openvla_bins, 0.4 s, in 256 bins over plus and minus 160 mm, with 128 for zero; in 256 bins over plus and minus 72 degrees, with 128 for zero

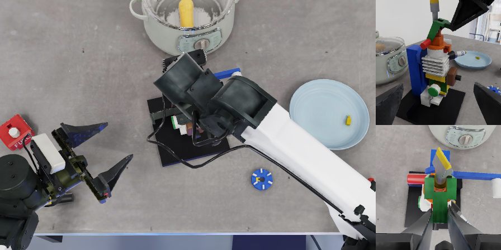R 12 -48 699, -12 -19 98, 96 -28 6, 16. L -136 33 706, 78 -51 37, 62 71 -33, 80. Camera 878, 0 -41 -91

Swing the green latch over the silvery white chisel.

128 126 128 127 128 128 0 128 128 128 128 128 128 230
